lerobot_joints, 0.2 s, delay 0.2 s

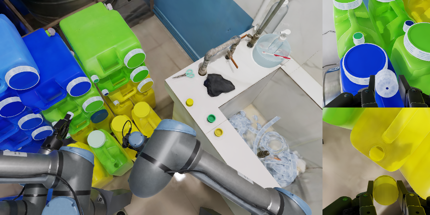R joints -19 -167 -93 -10 90 -14, 322 203 -392, 1 0 -100, 99 -11 0, 32. L joints 12 -136 -156 -29 20 -117, 345 531 -39, 97 -7 -21, -20 20 -96, 32. Camera 154 27 877, 34 9 -94, 20 -98 -2
{"right_j1.pos": -19.2, "right_j2.pos": -166.9, "right_j3.pos": -92.6, "right_j4.pos": -10.1, "right_j5.pos": 90.1, "right_j6.pos": -14.1, "right_grip.pos": 37, "left_j1.pos": 11.6, "left_j2.pos": -135.9, "left_j3.pos": -156.3, "left_j4.pos": -29.3, "left_j5.pos": 20.0, "left_j6.pos": -116.9, "left_grip.pos": 37}

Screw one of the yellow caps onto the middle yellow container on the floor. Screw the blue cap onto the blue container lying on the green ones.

{"right_j1.pos": -19.2, "right_j2.pos": -167.5, "right_j3.pos": -91.9, "right_j4.pos": -10.4, "right_j5.pos": 90.1, "right_j6.pos": -14.2, "right_grip.pos": 0, "left_j1.pos": 21.9, "left_j2.pos": -143.4, "left_j3.pos": -157.5, "left_j4.pos": -43.2, "left_j5.pos": 1.2, "left_j6.pos": -111.2, "left_grip.pos": 0}
